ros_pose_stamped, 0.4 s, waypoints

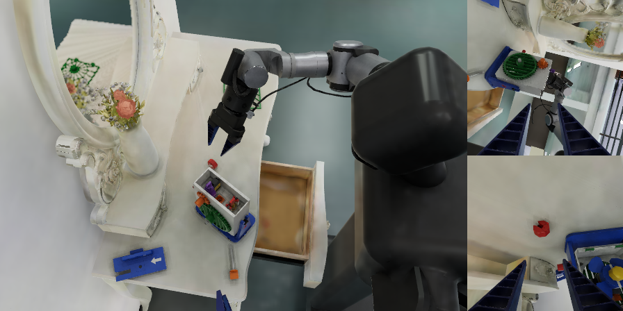R 418 -260 99, 28 40 -87, -79 61 3, 54. L 328 195 220, 41 -90 -15, 27 -4 96, 40. Camera 280 334 1124, 7 -49 -87, -99 -14 0
right_pose: {position: {x: 0.4185, y: -0.2595, z: 0.0991}, orientation: {x: -0.426, y: 0.869, z: 0.125, w: 0.221}}
right_gripper: {position: 0.0543}
left_pose: {position: {x: 0.3284, y: 0.1947, z: 0.2195}, orientation: {x: 0.718, y: 0.245, z: 0.061, w: 0.649}}
left_gripper: {position: 0.0399}

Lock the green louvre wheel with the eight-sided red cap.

right_pose: {position: {x: 0.4181, y: -0.2675, z: 0.0634}, orientation: {x: -0.461, y: 0.850, z: 0.108, w: 0.232}}
left_pose: {position: {x: 0.3253, y: 0.2092, z: 0.2266}, orientation: {x: 0.713, y: 0.245, z: 0.067, w: 0.653}}
left_gripper: {position: 0.0403}
